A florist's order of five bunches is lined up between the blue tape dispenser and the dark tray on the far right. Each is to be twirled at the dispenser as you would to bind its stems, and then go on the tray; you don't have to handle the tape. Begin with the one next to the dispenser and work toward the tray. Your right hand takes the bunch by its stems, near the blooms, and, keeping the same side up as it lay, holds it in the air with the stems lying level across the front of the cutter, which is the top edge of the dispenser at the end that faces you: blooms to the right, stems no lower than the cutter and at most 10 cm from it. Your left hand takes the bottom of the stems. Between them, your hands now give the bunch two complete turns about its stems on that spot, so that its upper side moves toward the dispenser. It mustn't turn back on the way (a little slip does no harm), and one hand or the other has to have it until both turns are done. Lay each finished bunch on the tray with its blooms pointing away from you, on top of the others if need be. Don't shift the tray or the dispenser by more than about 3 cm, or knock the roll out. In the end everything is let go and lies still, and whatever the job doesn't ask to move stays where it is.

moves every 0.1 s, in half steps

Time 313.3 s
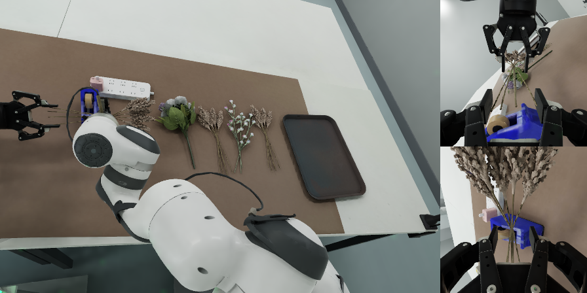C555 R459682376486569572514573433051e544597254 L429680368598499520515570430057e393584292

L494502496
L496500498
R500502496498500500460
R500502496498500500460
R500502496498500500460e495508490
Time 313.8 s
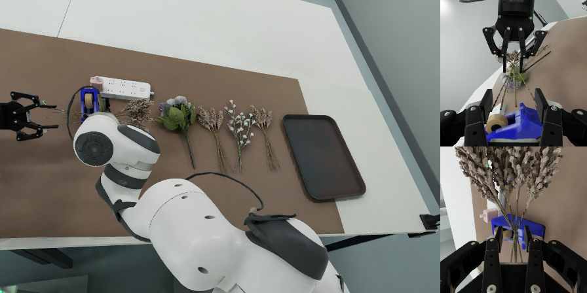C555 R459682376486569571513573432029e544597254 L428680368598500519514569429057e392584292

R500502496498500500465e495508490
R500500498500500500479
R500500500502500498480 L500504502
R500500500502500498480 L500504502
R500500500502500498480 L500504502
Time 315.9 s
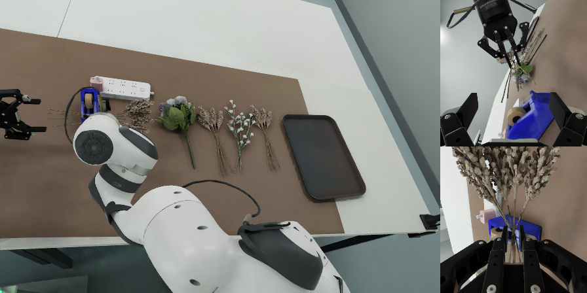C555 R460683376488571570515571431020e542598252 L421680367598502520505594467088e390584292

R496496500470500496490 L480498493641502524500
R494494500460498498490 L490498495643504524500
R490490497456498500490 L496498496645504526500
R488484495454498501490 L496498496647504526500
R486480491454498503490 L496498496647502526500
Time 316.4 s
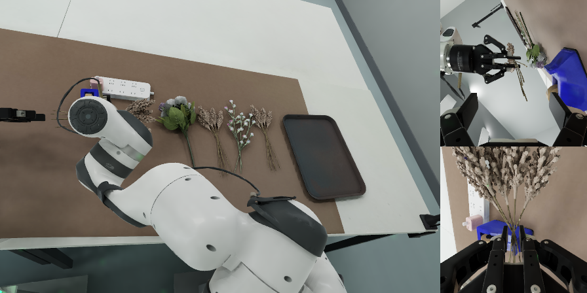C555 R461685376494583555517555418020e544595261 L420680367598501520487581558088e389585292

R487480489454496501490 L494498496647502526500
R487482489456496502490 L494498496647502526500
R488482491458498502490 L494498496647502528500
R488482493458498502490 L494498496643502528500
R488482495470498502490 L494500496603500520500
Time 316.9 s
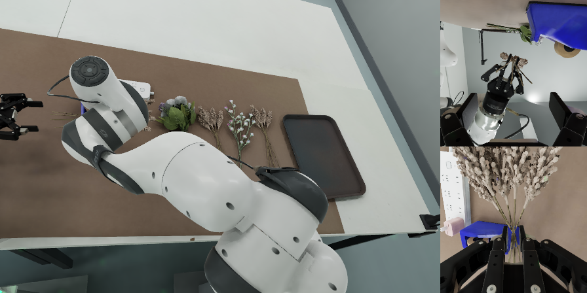C555 R461685375497594534518534408020e546593271 L420680367598500519481505598088e389585292

R488480497472498502490 L496498496603500520500
R490482495470500500490 L496498496615500522500
R490484495470500500490 L496498496633500525500
R490484505474500501490 L496498496641500528500
R489488511484500501490 L496498496645500528500
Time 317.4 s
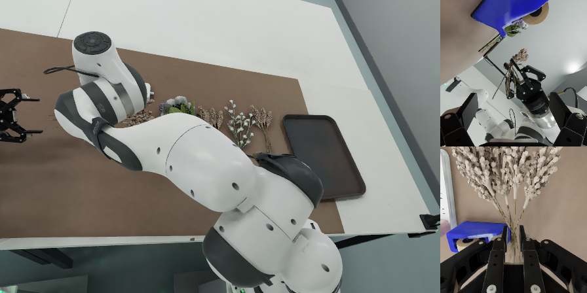C555 R461684373498599515519515403020e545595279 L420681367598500519487425565088e388585292

R489492513490500501490 L496498496645500528500
R489494511 L496496496647500528500
R489494509 L494496496647500530500
R490492507 L494496496643500528500
R491490510 L496496494605500522500
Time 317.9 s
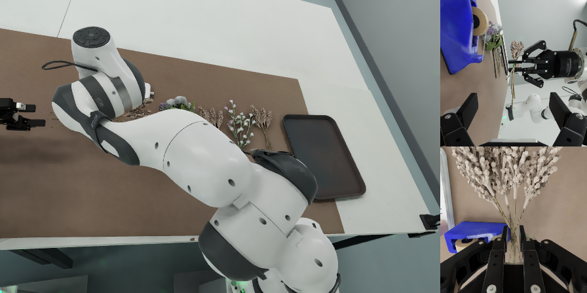C555 R460684373499599512519512403020e544596281 L420681367598500519504403478088e387585292

R495490510 L496494494605500520500
R498492508 L506494496615500522500
R500496502 L514494499633500525500
L530494502641498528500
R498502496 L542494506645498528500
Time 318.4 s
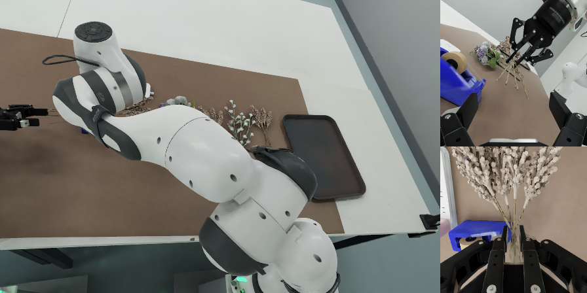C555 R460683375498599512519512402020e545597282 L422681367598500517514443419088e387585292

R500502496 L542492508627496523500
L538488510607494518500
L524484509570492510500
L512484507538492504500
L504484504518492501500
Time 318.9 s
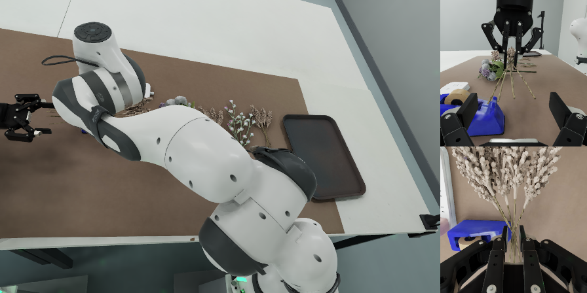C555 R460683374498599511519512403020e545597282 L428682367599501515515503401088e388585293

L502484504508492498500
L502484504506492498500
L502484504504492498500
L502486500502492498500
L502490496
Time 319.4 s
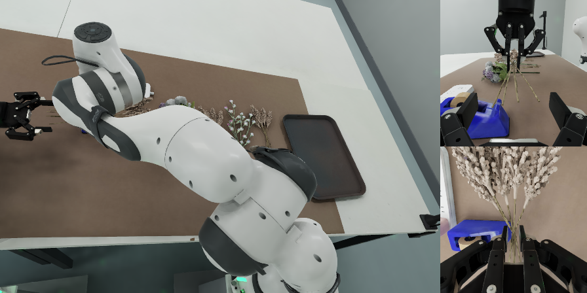C555 R460683374498599511519512403020e545597282 L428681369598500518518506402088e388585292

L502494494500496500460
L502496494502498500460
L500498498502500500460
L500500500500500500470
L500502500500502500484
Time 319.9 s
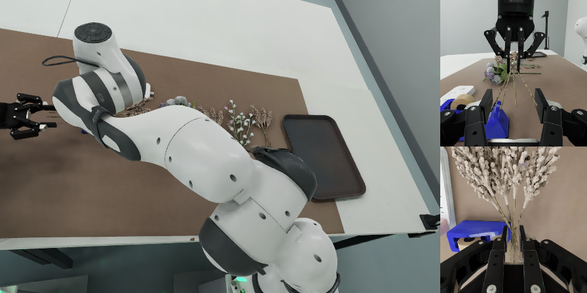C555 R460683374498599511519511402020e545597282 L428680368598500520520507402057e388583290

L500502500500502500484
R500498500502500500531 L500502500500502500484
R500498500502500500531
R500498500502500500531 L500502500474500495490
R498498500502500500523 L498502500450500491490
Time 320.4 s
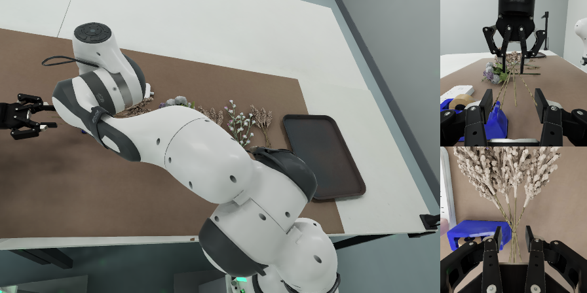C555 R460683374498599512519512403045e545597282 L429680368598500519519502402057e389583290

R500500500504500500511 L498502502409500483490
R500500502508500502500 L496502502381500477490
R502500502514500503500 L496500502361500472490
R504498500520500503500 L496500502353500472490
R506496496524502503500 L496500502351500472490
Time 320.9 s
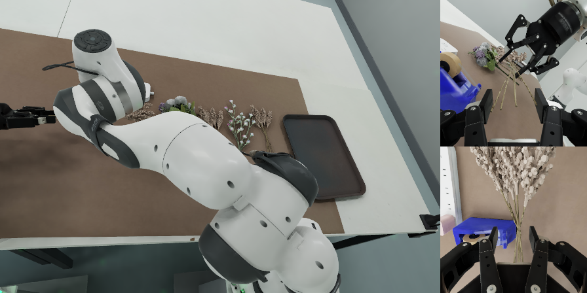C555 R459683376496598518520518404051e544596280 L429680368598500519515438423057e389583290

R508494492526502503500 L498500502349500470490
R511492491528502504500 L498498502351500472490
R513494491520502503500 L496498502391500480490
R512494493520502503500 L496498502391500480490
R510492497522502503500 L496498502379500477490
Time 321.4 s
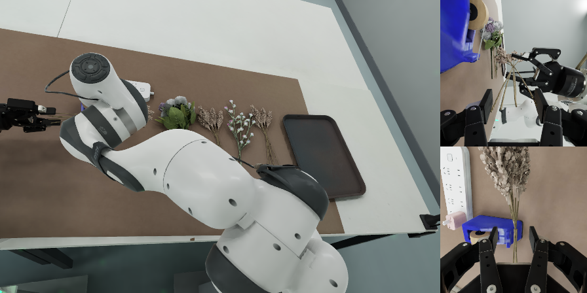C555 R459683375493593535519536409051e546593272 L429681368598500520499400502057e389583290

R510490501526502505500 L496498500361502472490
R508492496528502506500 L496498500353502472490
R506492494528502506500 L496498500351502472490
R506494494530502506500 L496498500349502472490
R504494498530502506500 L496498500349502470490
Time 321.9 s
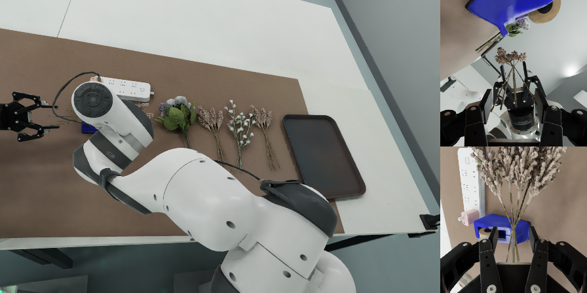C555 R459683375490586550517551415051e547592265 L429681368598500520484436575057e389583290

R504494504532502506500 L496496500351502472490
R502496508524502501500 L496496500391502478490
R499496512526502501500 L496496500391502478490
R497494516528502502500 L496496500379504475490
R495492518532502502500 L496496500361504472490
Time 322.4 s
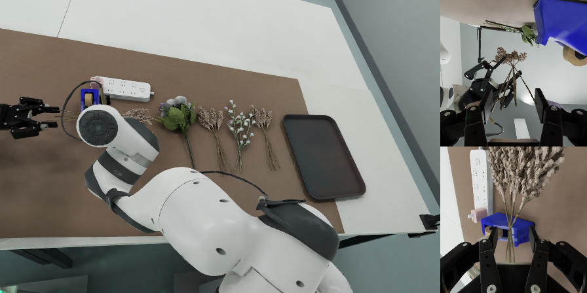C555 R460682374486577562515563424051e546593257 L429681368598500520480521596057e388583290

R495494514528504502500 L496496500353504470490
R495494512524504501500 L494496500349504470490
R493494512518502499500 L494496500349504470490
R495492514514502499500 L494496500347502470490
R495492514510502499500e481524483 L496496500348502468490
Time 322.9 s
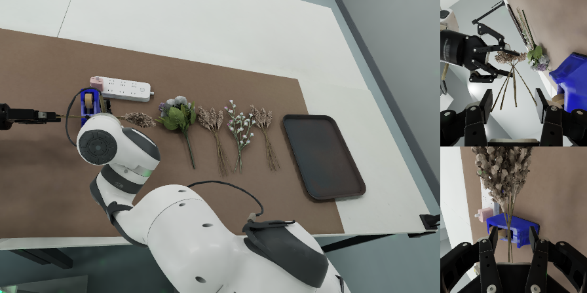C555 R460683374485571569514570430051e543597251 L429681368598501520492592538057e388583290

R495492514508502498500 L496496500348502468490
R493492510506502498500 L496496500346502467490
R492494508 L496496500346502467490
R490496505 L496496502365502471490
R492498504 L496496502385502476490
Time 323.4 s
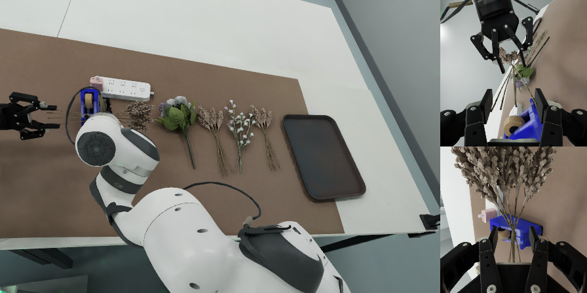C555 R460682376486569571514572432051e542599250 L429681368598501520510586449057e388583290

R494498502 L496496502425502484490
L496496502457502490490
L496496502478502495490
L496496502488502495490
L496496502490502495490
